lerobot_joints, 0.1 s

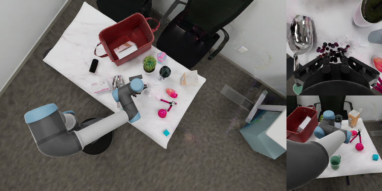R joints -141 -71 107 -125 -90 -77, 350 450 101, 0 0 -100, 90 43 -1, 33. Camera 401 364 1154, 0 4 -100, 98 21 1
{"j1.pos": -141.5, "j2.pos": -71.4, "j3.pos": 106.7, "j4.pos": -125.0, "j5.pos": -90.0, "j6.pos": -77.2, "grip.pos": 38}

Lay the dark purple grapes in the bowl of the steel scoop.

{"j1.pos": -140.2, "j2.pos": -73.1, "j3.pos": 107.6, "j4.pos": -124.4, "j5.pos": -90.1, "j6.pos": -95.9, "grip.pos": 0}
